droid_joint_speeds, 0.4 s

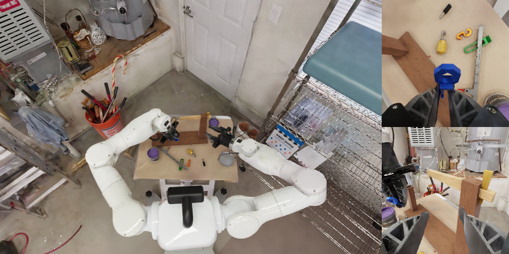R joints 53 -22 -77 -119 90 -13 9, 469 -129 267, 63 71 -31, 75 -66 0, 39. L joints -6 -54 9 -88 -16 11 -72, 464 65 181, 6 -26 -96, -78 59 -21, 12. Camera -99 3 1283, 50 -3 -86, -3 -100 2

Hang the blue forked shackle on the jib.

[0.00, 0.00, 0.00, 0.00, 0.00, 0.00, 0.00, 0.53, 0.08, 0.04, -0.13, 0.40, -0.46, 0.03, -0.01, 1.00]
